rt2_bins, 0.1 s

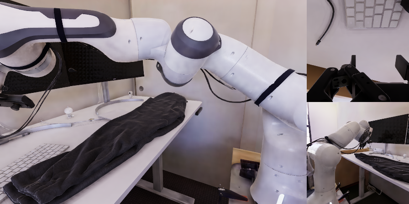R 633 512 108, -11 44 -89, -93 -35 -6, 65. Camera 148 534 297, 47 -85 -25, -88 -47 -4

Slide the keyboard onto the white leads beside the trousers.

0 126 132 119 127 127 128 65
